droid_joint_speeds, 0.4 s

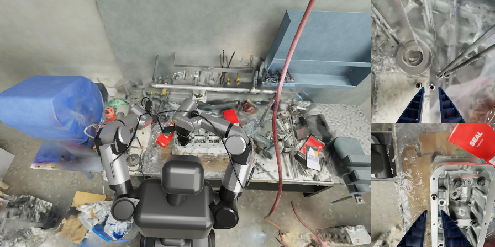R joints 41 -175 -80 -85 47 -85 61, 344 -26 207, 0 0 -100, 100 4 0, 20. L joints 49 172 34 -85 -54 -25 -131, 566 217 59, 50 2 -87, 3 -100 0, 20. Camera -169 -48 1207, 53 2 -85, 5 -100 1

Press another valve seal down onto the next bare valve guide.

[0.40, 0.01, -0.21, -0.28, 0.40, 0.18, 0.27, 0.80, 0.00, 0.00, 0.00, 0.00, 0.00, 0.00, 0.00, 0.80]
